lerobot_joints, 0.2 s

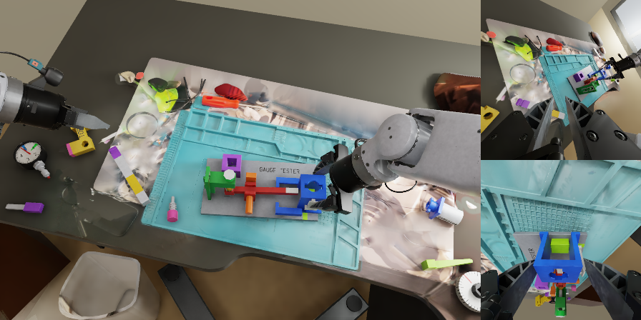R joints 13 -62 -53 -84 -112 -1 -36, 425 -63 56, -5 49 -87, -100 -9 0, 63. L joints -10 -18 35 -64 -81 37 -62, 446 373 167, 27 -65 -71, -41 -75 52, 19. Camera 83 40 790, 47 7 -88, 16 -99 0
{"right_j1.pos": 12.7, "right_j2.pos": -62.0, "right_j3.pos": -53.4, "right_j4.pos": -84.1, "right_j5.pos": -112.4, "right_j6.pos": -1.4, "right_j7.pos": -35.7, "right_grip.pos": 76, "left_j1.pos": -9.8, "left_j2.pos": -17.8, "left_j3.pos": 34.7, "left_j4.pos": -64.2, "left_j5.pos": -80.8, "left_j6.pos": 36.6, "left_j7.pos": -61.7, "left_grip.pos": 23}

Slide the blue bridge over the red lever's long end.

{"right_j1.pos": 12.5, "right_j2.pos": -62.4, "right_j3.pos": -53.2, "right_j4.pos": -84.1, "right_j5.pos": -112.1, "right_j6.pos": -1.5, "right_j7.pos": -35.5, "right_grip.pos": 27, "left_j1.pos": -9.8, "left_j2.pos": -17.8, "left_j3.pos": 34.7, "left_j4.pos": -64.2, "left_j5.pos": -80.8, "left_j6.pos": 36.6, "left_j7.pos": -61.7, "left_grip.pos": 23}
